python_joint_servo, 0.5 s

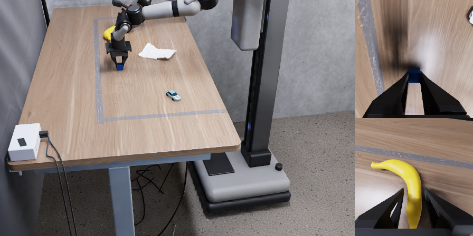R joints -6 29 1 -113 30 62 -1, 608 -257 27, 70 12 -70, 17 -99 0, 48. L joints -54 15 -41 -49 -24 14 -77, 641 159 24, 0 -16 -99, -100 -2 0, 24. Torso joints 704. Base. Camera 733 1795 806, -17 -82 -55, -98 20 0
right.servo_j([-0.097, 0.507, 0.019, -1.968, 0.532, 1.086, -0.013])
right.gripper.move(0.048)
left.servo_j([-0.946, 0.269, -0.716, -0.854, -0.413, 0.250, -1.341])
left.gripper.move(0.024)
torso.move(0.704)
base.move(0.000, 0.000, 0.000)

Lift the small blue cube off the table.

right.servo_j([-0.088, 0.507, 0.055, -2.024, 0.553, 1.154, -0.013])
right.gripper.move(0.054)
left.servo_j([-0.957, 0.288, -0.737, -0.897, -0.378, 0.272, -1.351])
left.gripper.move(0.000)
